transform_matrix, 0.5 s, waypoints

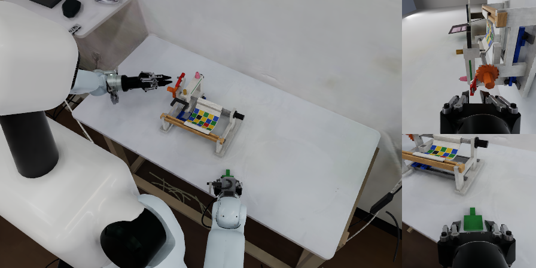R 406 -203 37, 63 33 -71, 46 -89 0, 57. L 631 199 143, 56 -83 5, 8 0 -100, 27. Camera -99 -422 1183, 46 30 -84, 52 -85 -2
right matrix: 0.625 0.464 0.628 0.406 0.328 -0.886 0.327 -0.203 0.708 0.002 -0.706 0.037; gripper: 0.057
left matrix: -0.825 0.082 0.559 0.631 -0.561 0.000 -0.828 0.199 -0.068 -0.997 0.046 0.143; gripper: 0.027

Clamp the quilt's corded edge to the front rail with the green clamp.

right matrix: 0.626 0.463 0.628 0.427 0.328 -0.886 0.327 -0.192 0.708 0.001 -0.707 0.015; gripper: 0.058
left gripper: 0.028
